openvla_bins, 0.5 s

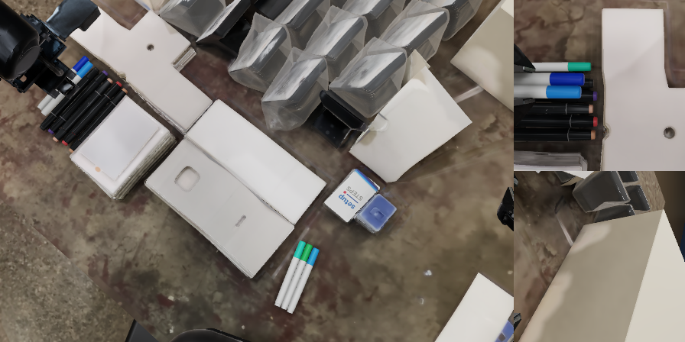R 436 29 902, 8 -69 72, 100 9 -2, 107. L -345 -154 1050, -2 10 99, 76 64 -6, 24. Camera 1093, 0 -17 -99

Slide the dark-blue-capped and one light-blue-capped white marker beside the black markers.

128 128 128 128 128 128 255 101 109 157 128 128 128 0
